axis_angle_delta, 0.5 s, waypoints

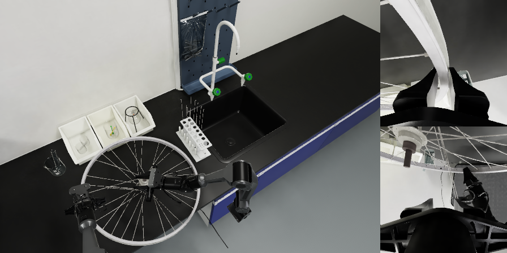R 301 63 208, 64 76 -12, -77 64 -8, 41. L 377 304 133, 61 7 -79, 13 97 19, 14. Camera -236 142 1235, 51 -34 -79, -56 -83 0

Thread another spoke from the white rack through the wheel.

right position: -1.7 -6.3 1.4; rotation: 0.69 -0.17 -0.71 5.1; gripper: 4.1
left position: 0.0 0.0 0.0; rotation: 0.36 -0.77 -0.53 0.1; gripper: 0.9
